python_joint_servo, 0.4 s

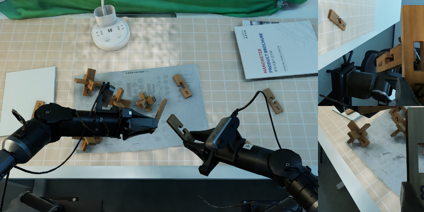R joints 29 53 -22 77 31 -80, 170 -77 186, 38 79 -49, 82 -53 -21, 24. L joints -26 70 -37 -86 56 25, 190 25 233, 10 -94 -33, 3 -33 94, 24. Camera -21 -4 855, 38 1 -92, 2 -100 0
right.servo_j([0.505, 0.918, -0.384, 1.338, 0.549, -1.394])
right.gripper.move(0.024)
left.servo_j([-0.454, 1.226, -0.651, -1.505, 0.975, 0.442])
left.gripper.move(0.024)

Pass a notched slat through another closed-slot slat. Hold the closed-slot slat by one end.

right.servo_j([0.533, 0.963, -0.403, 1.401, 0.527, -1.456])
right.gripper.move(0.000)
left.servo_j([-0.454, 1.226, -0.651, -1.505, 0.977, 0.442])
left.gripper.move(0.000)
